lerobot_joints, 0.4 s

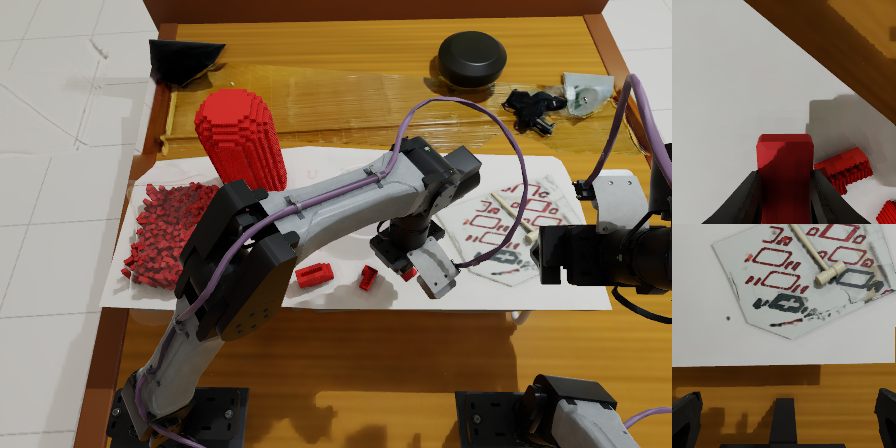R joints -6 53 60 -73 -3 -6, 195 -289 221, 41 1 -91, 0 -100 -1, 89. L joints -54 132 111 -72 8 88, 236 -89 70, -14 -4 -99, -62 78 5, 23. Camera -1 0 700, 44 4 -89, 2 -100 -4
{"right_j1.pos": -6.1, "right_j2.pos": 52.8, "right_j3.pos": 59.8, "right_j4.pos": -73.0, "right_j5.pos": -2.7, "right_j6.pos": -5.8, "right_grip.pos": 99, "left_j1.pos": -54.3, "left_j2.pos": 131.5, "left_j3.pos": 111.1, "left_j4.pos": -72.3, "left_j5.pos": 7.6, "left_j6.pos": 87.5, "left_grip.pos": 26}

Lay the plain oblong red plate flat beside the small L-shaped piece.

{"right_j1.pos": -6.1, "right_j2.pos": 52.8, "right_j3.pos": 59.8, "right_j4.pos": -73.0, "right_j5.pos": -2.7, "right_j6.pos": -5.8, "right_grip.pos": 99, "left_j1.pos": -55.1, "left_j2.pos": 132.0, "left_j3.pos": 101.2, "left_j4.pos": -58.7, "left_j5.pos": 7.7, "left_j6.pos": 84.9, "left_grip.pos": 18}
